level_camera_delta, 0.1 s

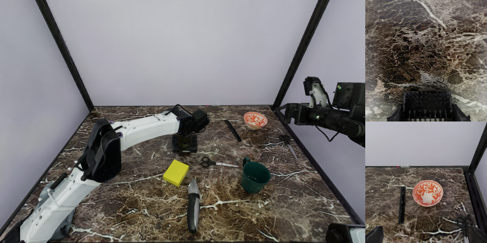R 391 346 466, -12 44 89, 99 8 9, 91. L 4 563 465, 0 95 32, 100 0 0, 48. Camera 581, -1 65 76, 100 1 0

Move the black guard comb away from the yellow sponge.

R500500500 L497501501501500501514
